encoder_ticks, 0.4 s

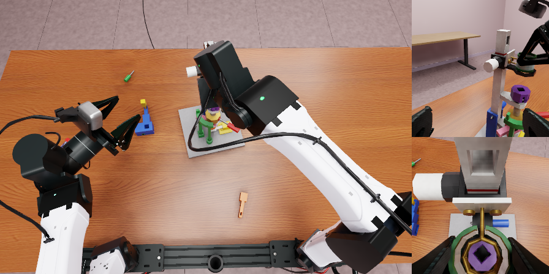R joints 39 101 103 -51 18 21, 398 1 303, 70 15 -70, 20 -98 -1, 38. L joints 19 60 33 26 61 1, 320 206 320, 75 -67 0, -67 -75 1, 70. Camera 58 35 795, 37 -1 -93, -2 -100 1
2495,3199,3225,1472,2257,2283,38,2264,2730,2426,2339,2737,2054,70

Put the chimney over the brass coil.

2495,3192,3193,1495,2253,2278,32,2264,2730,2426,2339,2737,2054,70
